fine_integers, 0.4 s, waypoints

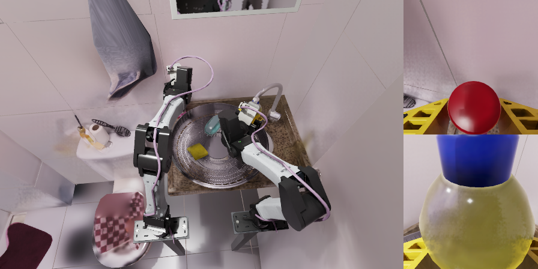R 349 -194 233, 74 -63 -24, -64 -76 0, 54. L 553 104 220, 82 22 -52, 24 -97 -2, 43. Camera -171 36 930, 54 -3 -84, -8 -100 -1
34942,-19373,23273,20512,-7527,16152,5351,55332,10397,22023,-26094,-3059,-14574,4266

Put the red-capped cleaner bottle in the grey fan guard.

34700,-14500,19769,21272,-6306,16572,4689,55380,10324,21959,-26087,-3035,-14628,2665
